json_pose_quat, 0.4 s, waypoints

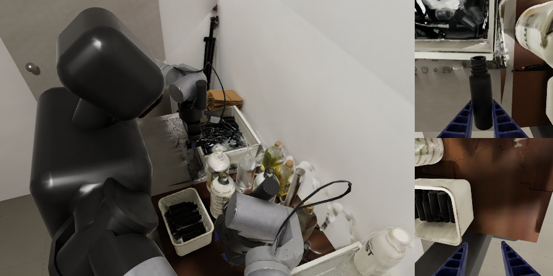R 216 -191 198, -6 30 -95, 0 -95 -30, 39. L 294 236 166, 5 1 -100, -10 -99 -1, 23. Camera 65 -454 906, 28 66 -70, 92 -39 0
{"right": {"position": [0.216, -0.191, 0.198], "rotation": [0.154, -0.988, -0.006, 0.028], "gripper": 0.039}, "left": {"position": [0.294, 0.236, 0.166], "rotation": [0.004, -0.998, 0.052, -0.025], "gripper": 0.023}}

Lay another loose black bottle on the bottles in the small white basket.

{"right": {"rotation": [0.153, -0.988, -0.007, 0.028], "gripper": 0.040}, "left": {"position": [0.219, 0.108, 0.165], "rotation": [-0.027, -0.999, 0.018, -0.027], "gripper": 0.010}}
